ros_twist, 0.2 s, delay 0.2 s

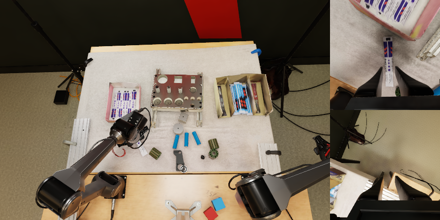R 91 -506 163, 13 -29 -95, -92 -40 0, 28. L 197 211 50, 13 11 -99, 52 -85 -2, 29. Camera -38 -1 955, 38 8 -92, 0 -100 -8

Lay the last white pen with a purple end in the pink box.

right_twist: {linear: {x: 0.000, y: 0.000, z: 0.000}, angular: {x: 0.00, y: 0.00, z: 0.00}}
right_gripper: {position: 0.029}
left_twist: {linear: {x: 0.001, y: 0.003, z: -0.024}, angular: {x: 0.01, y: -0.01, z: -0.01}}
left_gripper: {position: 0.026}
